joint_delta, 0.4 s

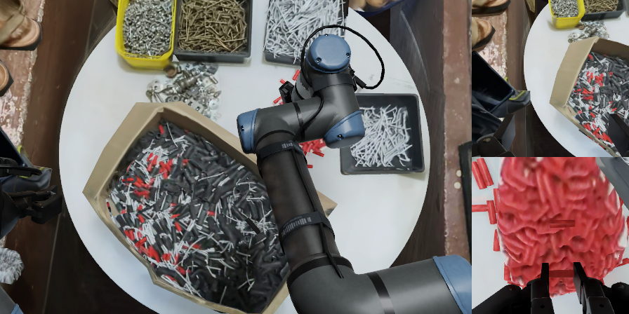R joints -71 -123 -86 -63 95 54, 658 -143 58, -9 6 -99, -59 -81 0, 26. L joints -46 -54 -110 -86 69 41, 378 300 424, 48 -3 -88, -4 -100 1, 88. Camera 233 -46 1350, 24 3 -97, 11 -99 0

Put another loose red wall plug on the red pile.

R501495494512500501474
